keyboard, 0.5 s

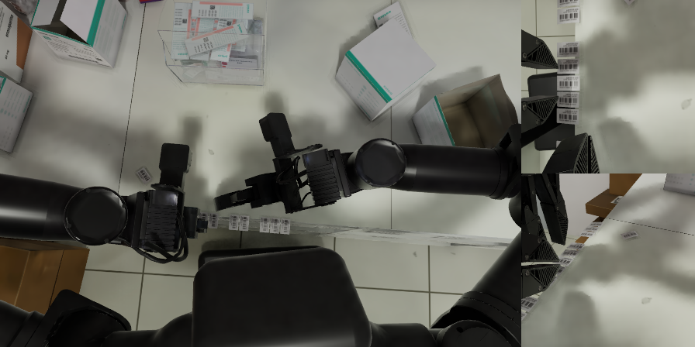R -83 785 79, -73 67 -13, 64 74 21, 2. L -151 816 35, 0 100 -1, 100 0 -8, 32. Camera 849, 0 98 18, 100 0 0

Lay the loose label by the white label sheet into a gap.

R> d17 r12 s2 L> r12 z2
